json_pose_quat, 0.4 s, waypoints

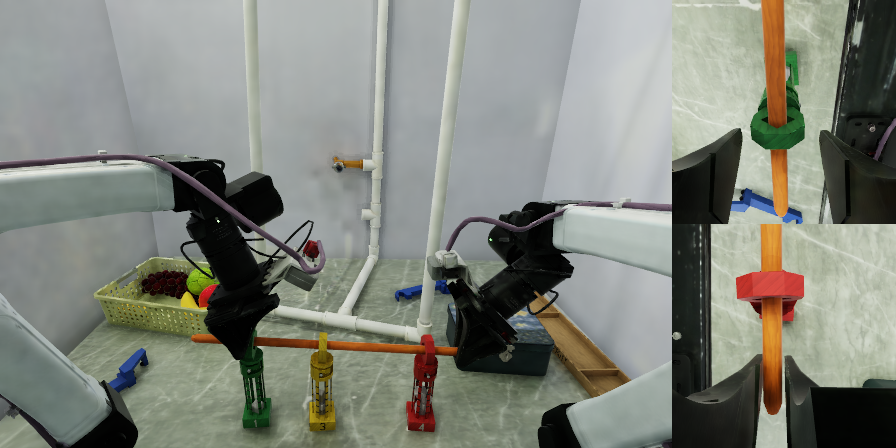R 147 -188 136, -1 70 -71, 100 2 0, 12. L 135 137 170, 1 -37 -93, -100 -2 0, 56. Camera -321 -11 520, 94 3 -35, 3 -100 0
{"right": {"position": [0.147, -0.188, 0.136], "rotation": [0.270, -0.647, -0.661, -0.267], "gripper": 0.012}, "left": {"position": [0.135, 0.137, 0.170], "rotation": [0.131, 0.702, -0.687, 0.133], "gripper": 0.056}}

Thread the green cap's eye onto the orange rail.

{"right": {"rotation": [0.270, -0.648, -0.661, -0.267], "gripper": 0.000}, "left": {"position": [0.136, 0.147, 0.209], "rotation": [0.132, 0.700, -0.688, 0.136]}}
